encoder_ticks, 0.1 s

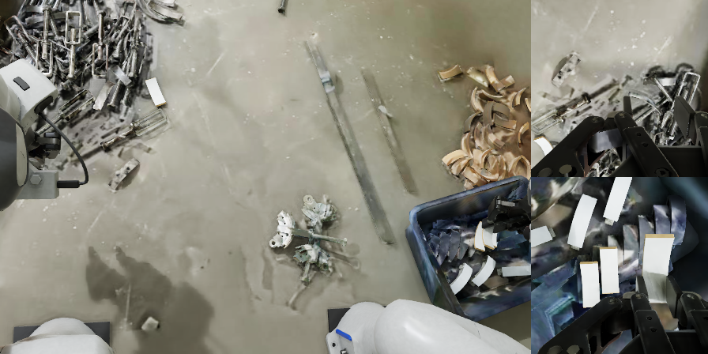R joints -23 -23 -27 -160 -12 128 -19, 213 -536 141, -11 16 -98, 37 92 11, 22. L joints 8 -34 -3 -162 -3 128 6, 335 337 202, 0 0 -100, 0 100 0, 44. Camera 111 122 1046, 21 -20 -96, -5 -98 20
1786,1788,1742,232,1917,3500,1832,22,2135,1665,2017,208,2017,3509,2114,44

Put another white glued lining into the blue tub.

1806,1926,1708,212,1941,3655,1780,0,2135,1665,2017,208,2017,3509,2114,43
